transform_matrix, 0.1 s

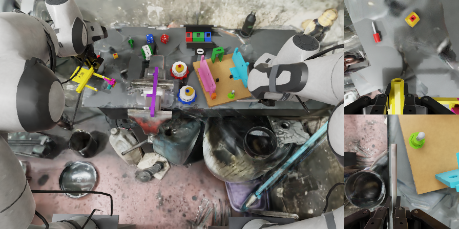R 511 -355 61, 2 0 -100, 100 3 2, 10. L 643 330 65, -1 -1 -100, -38 -92 1, 21. Camera 72 -2 922, 39 0 -92, 2 -100 1
right matrix: -0.026 1.000 0.016 0.511 1.000 0.026 -0.003 -0.355 -0.003 0.016 -1.000 0.061; gripper: 0.010
left matrix: 0.925 -0.380 -0.005 0.643 -0.380 -0.925 -0.007 0.330 -0.002 0.008 -1.000 0.065; gripper: 0.021

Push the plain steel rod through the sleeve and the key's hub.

right matrix: -0.024 1.000 0.004 0.508 1.000 0.024 0.000 -0.355 -0.001 0.004 -1.000 0.066; gripper: 0.000
left matrix: 0.925 -0.380 -0.006 0.643 -0.380 -0.925 -0.007 0.330 -0.003 0.009 -1.000 0.065; gripper: 0.000
